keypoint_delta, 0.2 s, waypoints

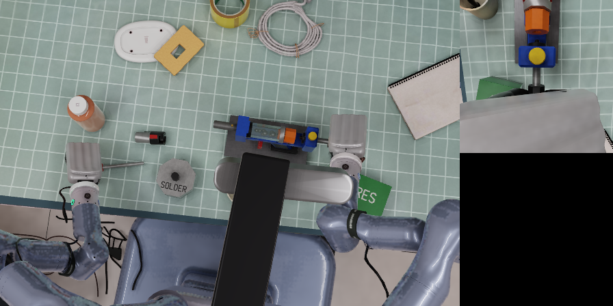R 234 1265 256, -18 98 3, 14 -1 99, 23, tips -13 73 144, -28 111 142, -27 76 81, -46 82 80, -63 89 75. L -328 1370 213, 9 100 2, -11 -1 99, 34, tips 13 66 143, 28 117 141, 26 80 79, 43 82 74, 61 89 69. Camera 1386, 0 98 18, 100 0 0

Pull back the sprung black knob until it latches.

R504501500507500522501500476t500500500i500500500 L500500500500500506501500494t500501500i500500500
